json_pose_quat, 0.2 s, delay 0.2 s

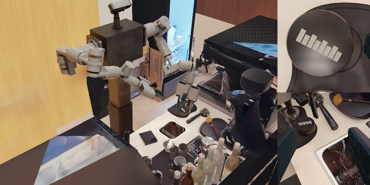R 394 37 232, 41 71 -57, 87 -50 0, 48. L 431 224 51, 5 -24 -97, -98 -18 0, 85. Base. Camera 1412 -1075 1282, -61 55 -56, 67 75 0
{"right": {"position": [0.394, 0.037, 0.232], "rotation": [0.230, -0.768, -0.443, -0.400], "gripper": 0.048}, "left": {"position": [0.431, 0.224, 0.051], "rotation": [0.079, 0.761, -0.636, 0.096], "gripper": 0.085}, "base": [0.000, 0.000, 0.000]}

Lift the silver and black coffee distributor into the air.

{"right": {"rotation": [0.231, -0.768, -0.444, -0.400]}, "left": {"position": [0.431, 0.223, 0.039], "gripper": 0.044}}
